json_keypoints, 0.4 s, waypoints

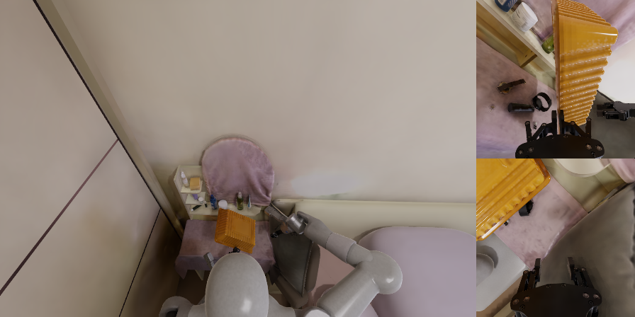R 452 -181 165, 24 29 -93, 76 -65 0, 43. L 350 51 147, 93 -30 -21, -2 -60 80, 3. Camera -48 -10 1288, 70 5 -71, 4 -100 -3
{"right": {"points": [422.7, -215.4, 275.6, 427.8, -160.3, 164.6, 475.7, -200.9, 164.4]}, "left": {"points": [238.9, 87.6, 172.0, 350.2, 44.2, 156.2, 350.6, 58.0, 137.8]}}

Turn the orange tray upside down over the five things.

{"right": {"points": [422.6, -215.2, 275.7, 427.6, -159.8, 164.7, 476.0, -201.0, 164.5]}, "left": {"points": [230.6, 64.6, 81.2, 342.3, 20.1, 87.6, 342.4, 21.9, 67.7]}}
